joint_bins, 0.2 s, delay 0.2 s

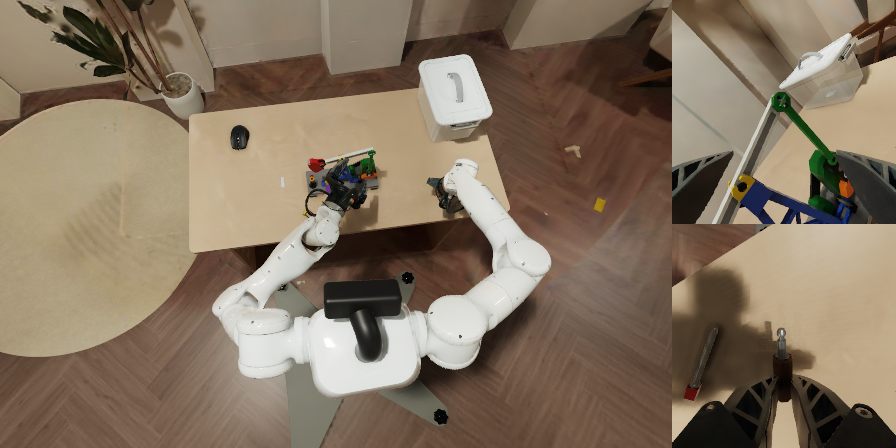R joints -32 -36 16 -73 -50 -40 51, 509 -364 43, 26 -6 -96, 39 92 5, 13. L joints 69 -62 -41 -107 4 27 6, 519 -34 213, 85 -49 -19, -49 -61 -62, 85. Camera -32 48 1280, 33 -1 -94, -5 -100 0

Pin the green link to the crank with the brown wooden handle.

129 123 126 120 124 126 130 0 128 128 128 128 128 128 128 255
